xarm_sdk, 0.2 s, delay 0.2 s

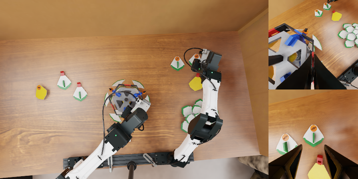R 537 -428 75, 48 -12 -87, -23 -97 0, 56. L 287 -61 221, 45 -34 -83, -59 -80 1, 4. Camera 271 -28 1115, 12 -2 -99, -4 -100 1
right.set_servo_cartesian([537.2, -428.0, 75.4, 179.9, -29.8, -13.4])
right.set_gripper_position(491)
left.set_servo_cartesian([287.2, -60.7, 221.0, 179.2, -34.1, -36.0])
left.set_gripper_position(35)

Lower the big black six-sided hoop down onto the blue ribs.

right.set_servo_cartesian([537.2, -428.1, 75.5, 179.9, -29.8, -13.3])
right.set_gripper_position(495)
left.set_servo_cartesian([289.2, -51.2, 201.1, 182.6, -33.6, -36.4])
left.set_gripper_position(0)
